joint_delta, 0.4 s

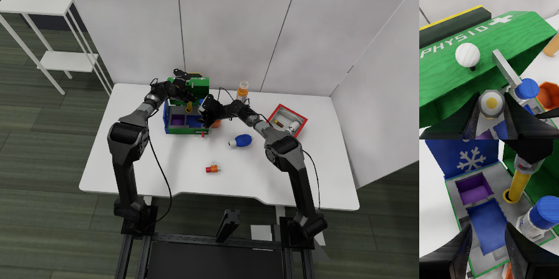R joints 33 139 -111 50 39 -70, 447 112 98, 21 73 -65, 95 -31 -5, 40. L joints -10 114 -89 -22 32 31, 519 176 154, 56 -30 -77, -43 -90 4, 27. Camera -136 40 961, 48 2 -88, 8 -100 2

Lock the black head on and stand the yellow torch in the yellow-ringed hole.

R500500500500500500501 L506450578460443554473
